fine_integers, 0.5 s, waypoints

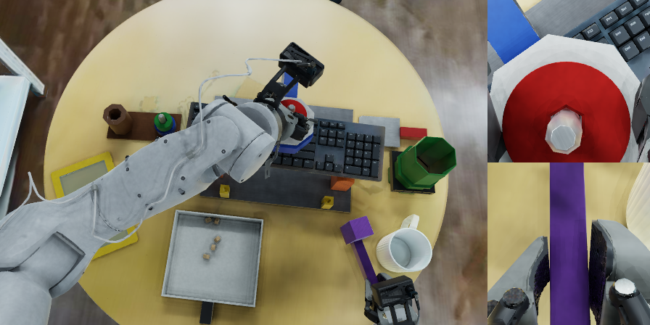R 284 -245 59, 75 34 -57, 41 -91 0, 22. L 560 -22 247, 60 -38 -70, -53 -85 -1, 72. Camera 221 22 918, 31 5 -95, 16 -99 0
28388,-24462,5922,-25690,-5579,-13391,2155,55958,-2233,24716,26128,-7591,10928,7176

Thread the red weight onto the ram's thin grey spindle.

28415,-24466,5971,-25677,-5569,-13406,0,55970,-2131,24546,26182,-7417,10987,3687
